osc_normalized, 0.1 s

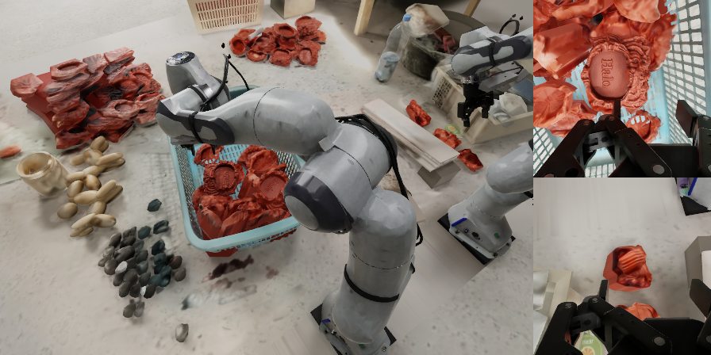R 251 -537 199, -58 -1 -81, 12 99 -10, 87. L 616 450 281, -1 1 -100, 45 89 1, 61. Camera -19 605 1035, 48 -30 -82, -53 -85 0

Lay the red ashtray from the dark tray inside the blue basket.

[0.000, 0.000, 0.000, 0.000, 0.000, 0.000, -0.99, 0.000, 0.000, 0.000, 0.000, 0.000, 0.000, -0.40]
